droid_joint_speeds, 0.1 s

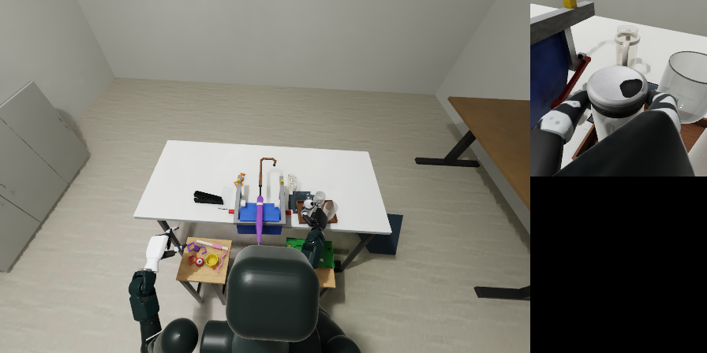R joints -40 9 -31 14 -64 24 8, 618 -180 102, 82 48 -32, 51 -86 1, 50, tips 10 62 189, 26 129 188, 7 87 132, -14 98 127, -34 112 121. L joints 1 27 37 -24 24 -4 -31, 365 382 157, 68 -64 -35, 73 53 44, 70, tips 7 84 192, -3 154 195, 15 94 146, 37 102 140, 57 114 132. Camera -41 1 1134, 62 4 -78, 10 -99 2

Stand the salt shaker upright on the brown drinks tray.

[0.04, -0.03, 0.00, 0.10, 0.04, -0.13, -0.03, 0.61, 0.000, 0.000, 0.000, 0.000, 0.000, 0.000, 0.000, 0.000, 0.000, 0.000, 0.000, 0.000, 0.000, 0.000, 0.000, 0.00, 0.00, 0.00, 0.00, 0.00, 0.00, 0.00, 0.25, 0.000, 0.000, 0.000, 0.000, 0.000, 0.000, 0.000, 0.000, 0.000, 0.000, 0.000, 0.000, 0.000, 0.000, 0.000]
